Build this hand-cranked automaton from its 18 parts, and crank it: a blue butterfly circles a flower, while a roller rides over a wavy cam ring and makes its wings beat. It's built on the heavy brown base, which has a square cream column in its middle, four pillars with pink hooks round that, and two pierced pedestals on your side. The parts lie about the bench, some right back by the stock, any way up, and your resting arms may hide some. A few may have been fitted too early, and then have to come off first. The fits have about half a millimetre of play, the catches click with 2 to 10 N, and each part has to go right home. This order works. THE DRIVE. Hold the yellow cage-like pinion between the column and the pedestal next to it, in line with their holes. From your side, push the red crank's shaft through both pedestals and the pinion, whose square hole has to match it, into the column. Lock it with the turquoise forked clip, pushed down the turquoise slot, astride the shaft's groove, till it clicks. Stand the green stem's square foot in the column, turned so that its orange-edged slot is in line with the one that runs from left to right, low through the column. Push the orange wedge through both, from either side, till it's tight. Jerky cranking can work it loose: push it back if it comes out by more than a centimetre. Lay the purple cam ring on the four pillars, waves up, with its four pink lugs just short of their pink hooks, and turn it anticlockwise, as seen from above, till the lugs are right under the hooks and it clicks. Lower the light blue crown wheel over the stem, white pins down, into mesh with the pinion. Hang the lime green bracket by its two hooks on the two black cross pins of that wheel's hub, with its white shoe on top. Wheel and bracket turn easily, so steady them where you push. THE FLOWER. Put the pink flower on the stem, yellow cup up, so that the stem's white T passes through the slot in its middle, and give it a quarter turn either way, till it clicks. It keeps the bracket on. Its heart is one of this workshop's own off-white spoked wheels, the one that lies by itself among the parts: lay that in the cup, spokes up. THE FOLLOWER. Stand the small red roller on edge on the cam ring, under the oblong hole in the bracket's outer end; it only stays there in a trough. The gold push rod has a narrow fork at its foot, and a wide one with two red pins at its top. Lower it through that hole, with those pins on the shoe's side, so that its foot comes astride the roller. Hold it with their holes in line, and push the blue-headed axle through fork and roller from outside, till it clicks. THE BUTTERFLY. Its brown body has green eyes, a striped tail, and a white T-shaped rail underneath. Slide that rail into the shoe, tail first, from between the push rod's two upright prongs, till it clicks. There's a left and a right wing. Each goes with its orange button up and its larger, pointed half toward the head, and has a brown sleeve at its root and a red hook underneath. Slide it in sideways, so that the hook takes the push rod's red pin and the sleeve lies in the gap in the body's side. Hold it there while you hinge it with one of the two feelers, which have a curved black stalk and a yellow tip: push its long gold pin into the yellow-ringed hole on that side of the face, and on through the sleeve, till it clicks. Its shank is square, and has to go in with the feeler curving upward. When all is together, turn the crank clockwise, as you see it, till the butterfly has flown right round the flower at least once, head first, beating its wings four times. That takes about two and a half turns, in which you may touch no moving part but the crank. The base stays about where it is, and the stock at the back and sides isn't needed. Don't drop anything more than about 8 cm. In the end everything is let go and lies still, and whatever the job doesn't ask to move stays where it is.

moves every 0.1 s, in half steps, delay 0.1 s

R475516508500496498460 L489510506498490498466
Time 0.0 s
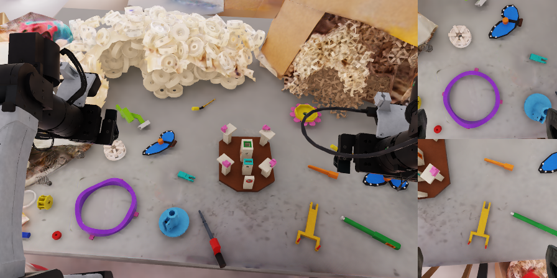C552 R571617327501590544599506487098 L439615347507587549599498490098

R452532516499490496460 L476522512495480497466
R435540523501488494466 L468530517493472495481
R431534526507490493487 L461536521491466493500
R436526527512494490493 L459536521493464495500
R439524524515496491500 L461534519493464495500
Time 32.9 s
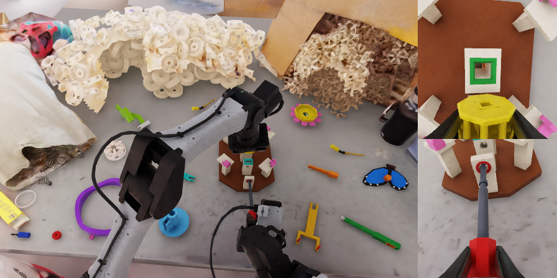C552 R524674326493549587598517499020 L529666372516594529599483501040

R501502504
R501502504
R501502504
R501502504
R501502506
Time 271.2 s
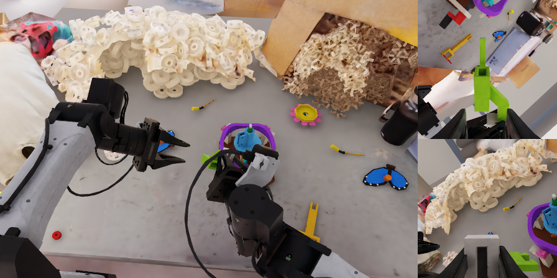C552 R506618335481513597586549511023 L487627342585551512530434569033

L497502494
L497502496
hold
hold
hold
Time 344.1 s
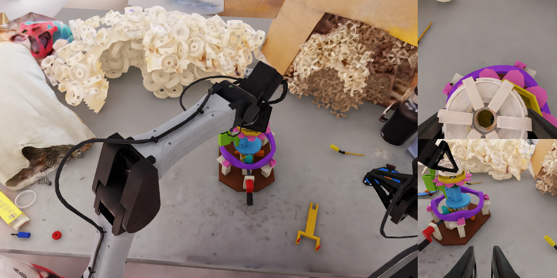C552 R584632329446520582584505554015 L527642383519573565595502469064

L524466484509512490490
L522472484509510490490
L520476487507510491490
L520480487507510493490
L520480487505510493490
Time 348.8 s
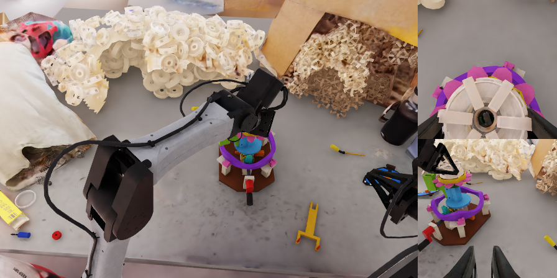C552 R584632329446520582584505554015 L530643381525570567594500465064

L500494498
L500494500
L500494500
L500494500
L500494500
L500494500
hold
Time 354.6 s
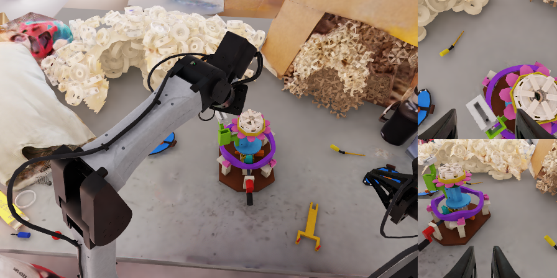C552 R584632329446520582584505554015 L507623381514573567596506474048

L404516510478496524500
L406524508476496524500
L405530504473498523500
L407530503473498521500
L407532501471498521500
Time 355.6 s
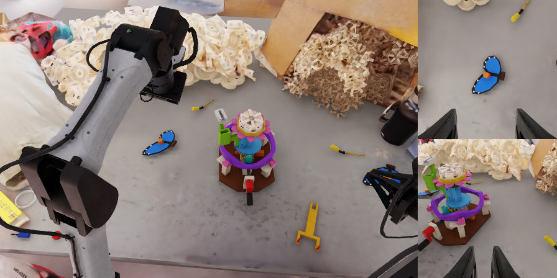C552 R584632329446520582584505554015 L468622383491585553597520484048

L410540483468498514500
L411540476467498512500
L412540472467498510500
L414542470467498508500
L415544466464498506500
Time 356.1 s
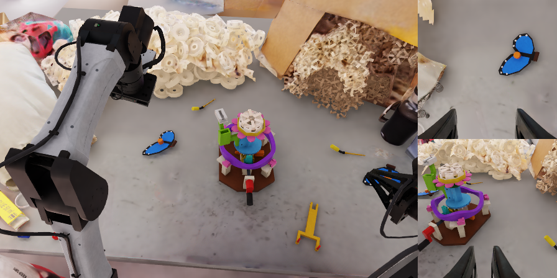C552 R584632329446520582584505554015 L450625381482589542596525488048

L416548459464498504500
L418548457464496504500
L421550450464496502500
L422544448465498500500
L424544446465498498500
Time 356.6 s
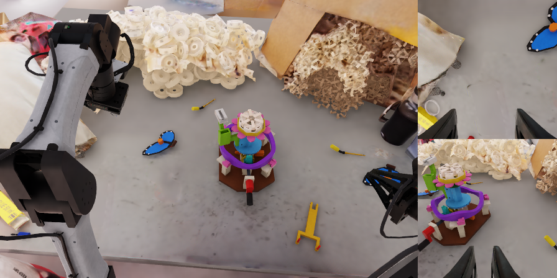C552 R584632329446520582584505554015 L432631375477594526596526490048

L427542441467498495500
L431540439468498493500
L434542434468496491500
L440540431472496490500
L443540428472496489500
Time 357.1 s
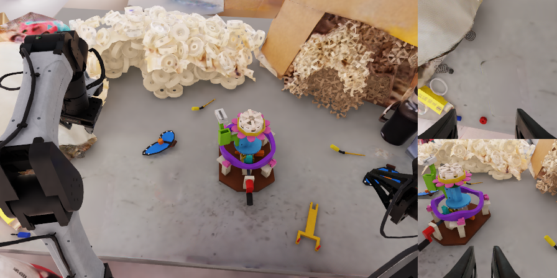C552 R584632329446520582584505554015 L416640366477597510597524493048

L447540428474498488500
L452542431476498488500
L456548430477498486500
L458550432479496485500
L464550431481496485500
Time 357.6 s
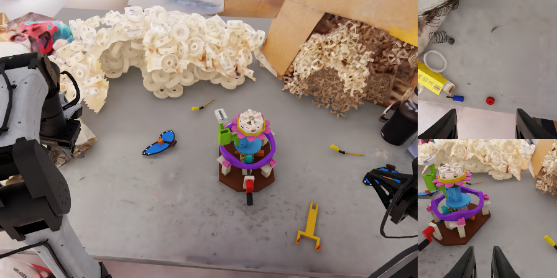C552 R584632329446520582584505554015 L405649352482598495598518496048

L468552432483496483500
L474552431483498483500
L480556430485498482500
L486558429487498482500
L490558431487496482500
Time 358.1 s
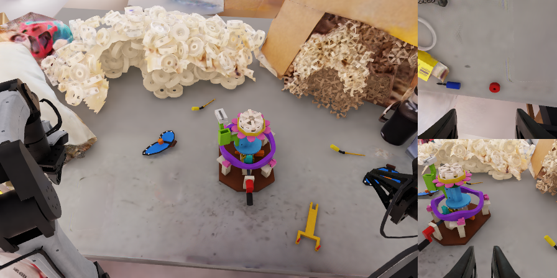C552 R584632329446520582584505554015 L398660338489598483599511500048

L497558434489496484500
L502556439491498483500
L508546450493500485500
L506538464496500487500
L508534472498500488500
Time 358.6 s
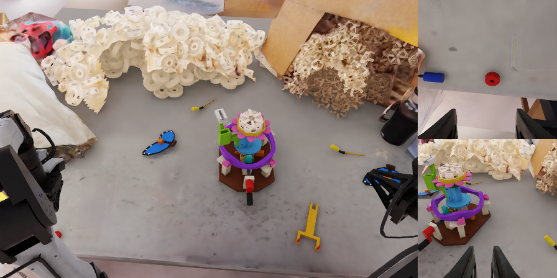C552 R584632329446520582584505554015 L397671327495597478600506502048

L510532474496500488500
L510526476496500488500
L509522482498500490500
L510518484498500490500
L510518484496500490500
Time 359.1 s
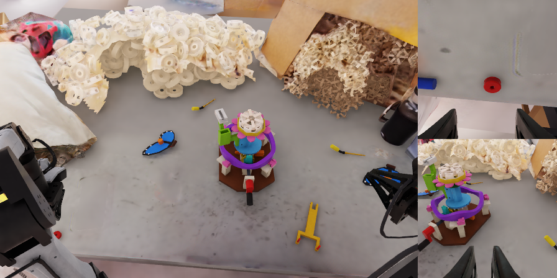C552 R584632329446520582584505554015 L397676325496597478600505503048

L510518484496500490500
L509518482496500490500
L511520480494500489500
L511514484494500489500
L512508486494500491500
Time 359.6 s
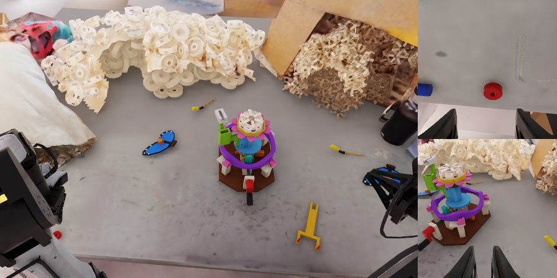C552 R584632329446520582584505554015 L396679324495598479600505503048

L512506486494500489500
L513506484494500489500
L513504484494500489500
L513504484494500489500
L513504484494500489500
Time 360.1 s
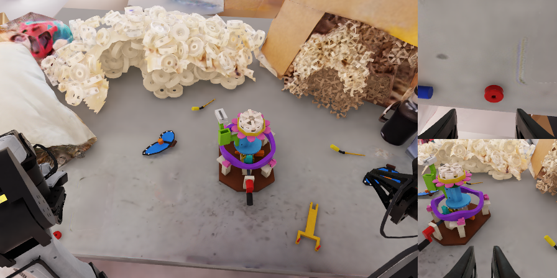C552 R584632329446520582584505554015 L396679324496598480600505503048

L514504486492500491500
L512502488493500493500
L509502490495500495500
L505504495
L502504498
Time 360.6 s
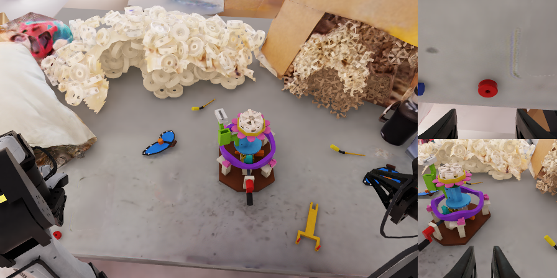C552 R584632329446520582584505554015 L398679322499597478600501503048

L500504500
hold
hold
hold
hold
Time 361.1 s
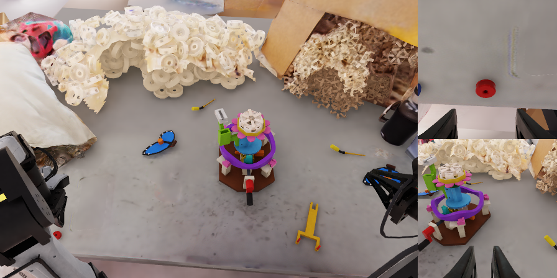C552 R584632329446520582584505554015 L398680322500597477600500503048

hold
L498512498
L499526494
L499536492
L495538497
L490528504505500505500
L489524508507500507500
L489520506505500505500
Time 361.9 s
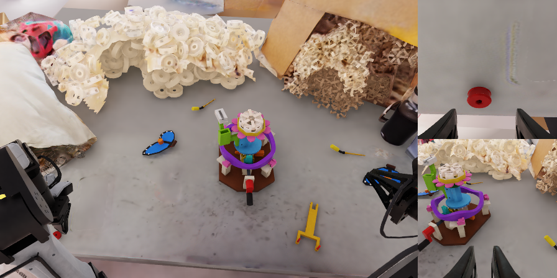C552 R584632329446520582584505554015 L399686319502597475600499503048

L491516506505500505500
L489516506505502505500
L490518504505502505500
L490518504
L490518504
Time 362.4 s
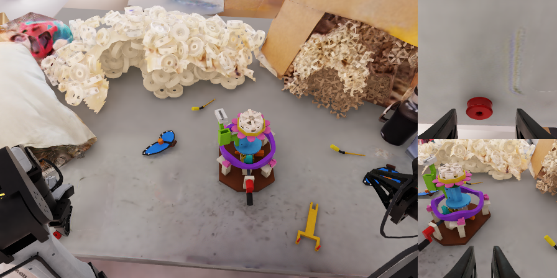C552 R584632329446520582584505554015 L399688319501597476600500503048

L491514506
L491510506
L491506506
L491504506
L493504505
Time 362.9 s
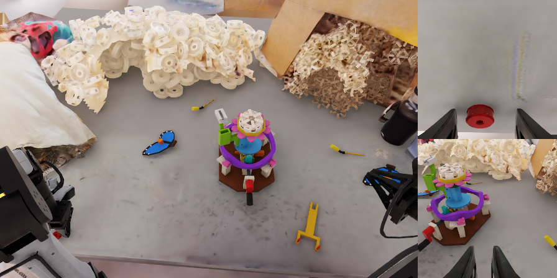C552 R584632329446520582584505554015 L399690319501597476600500503048

L493504505
L494502503
L496502503
hold
hold
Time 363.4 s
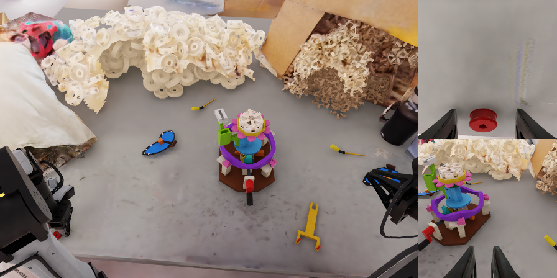C552 R584632329446520582584505554015 L398690320500597478600501503048

L500500498498500500460
L500500498498500500460
L500500498498500500470
L500500500498500500480
L500500500500500500480
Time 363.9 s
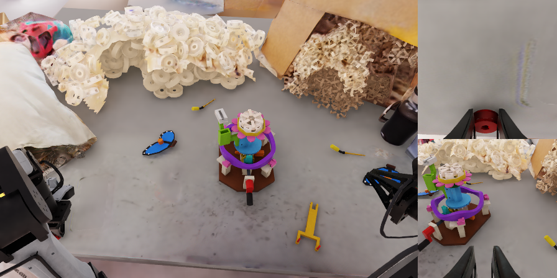C552 R584632329446520582584505554015 L398690320500597478600501503020

L500500500500500500480
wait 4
L500482500
L500466500
L506448499498500502490
L514432500501502504490
L539432491502506514490
L564434483504510524490
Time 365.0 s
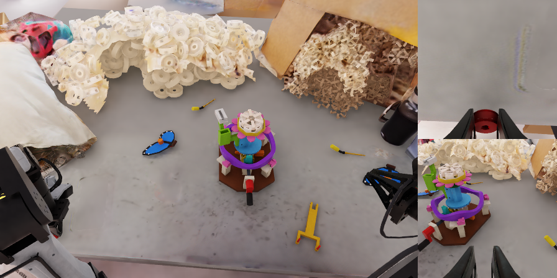C552 R584632329446520582584505554015 L399685319498597476600503501020

L573448478502510526490
L573464476505508530490
L562474482512506536490
L556480493521508539490
L546482507531508541490
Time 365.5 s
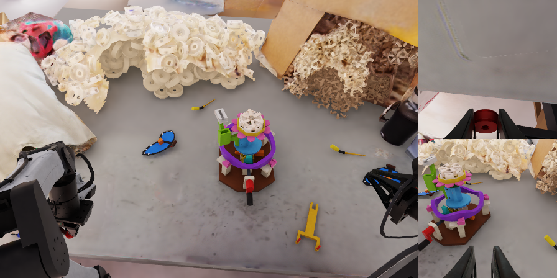C552 R584632329446520582584505554015 L415679316477595481597521487020

L535484527539506538490
L531488537544504535490
L533486549552504530490
L534484557557504527490
L540478566560506520490
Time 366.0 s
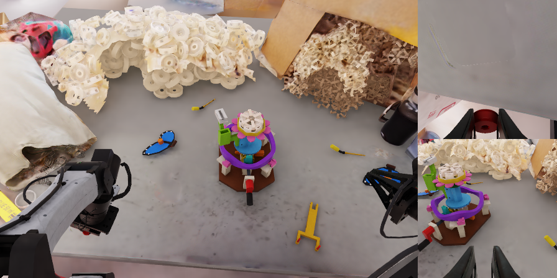C552 R584632329446520582584505554015 L424678320457590504588543481020

L544476572563506514490
L553472576564506508490
L560468577565504503490
L566464578564504497490
L569462576564504493490
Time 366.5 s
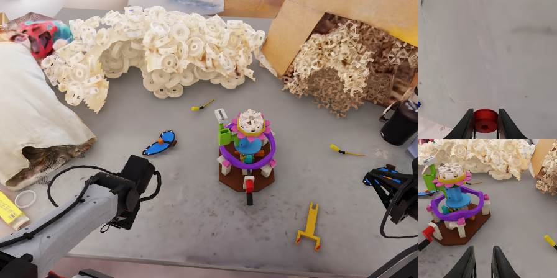C552 R584632329446520582584505554015 L436676331454582535584553486020

L553466560553500491490
L556464557551500489490
L562462557548500486490
L563464552544502486490
L570460553546504482490
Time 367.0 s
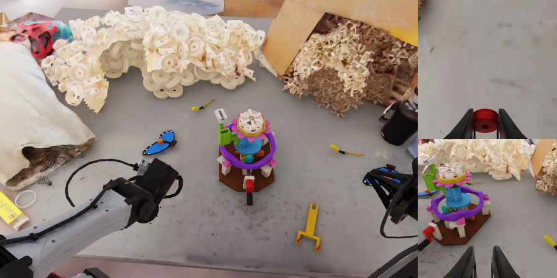C552 R584632329446520582584505554015 L447672339460573556585553493020

L576454556547502480490
L580450556547504478490
L586448553547504476490
L592440554546502472490
L598436553548502470490
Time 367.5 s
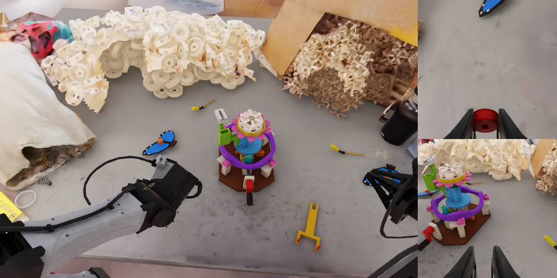C552 R584632329446520582584505554015 L461669345469564570588548495020

L600436550545502468490
L599438546543502466490
L601438544543502464490
L575444536535500470490
L578444532534500470490
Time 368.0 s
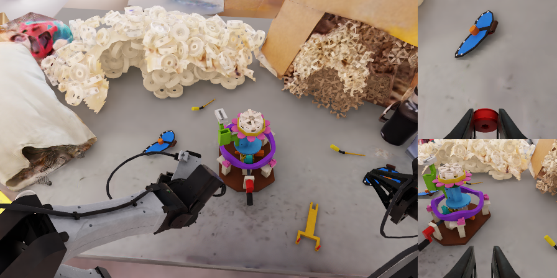C552 R584632329446520582584505554015 L478665351480554582592538497020

L584442531533500468490
L603440531535502466490
L577446526529500469490
L577446524529500467490
L583446523529500467490
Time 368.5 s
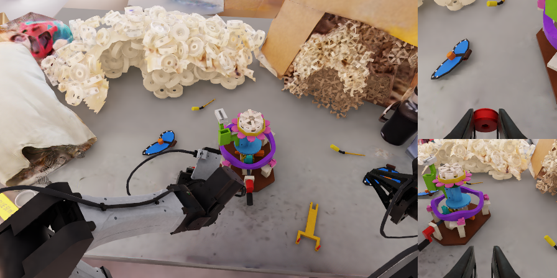C552 R584632329446520582584505554015 L490661354487547587596529498020

L603446523531502464490
L580450519527502467490
L578450519527500467490
L582450519527500465490
L603452519526502463490
